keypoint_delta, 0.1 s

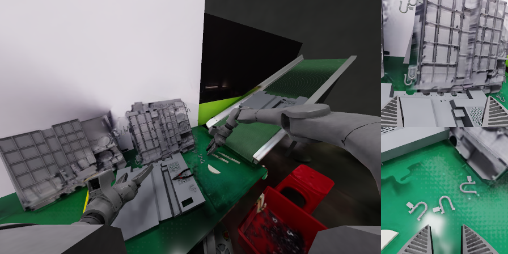R 140 556 596, -45 89 0, 1 0 100, 42. L -236 434 332, 0 39 92, 94 -32 14, 119. Base. Camera 603, 1 50 87, 100 -2 0

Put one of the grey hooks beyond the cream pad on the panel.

R481503501499499495498499504 L500500500 B500500500
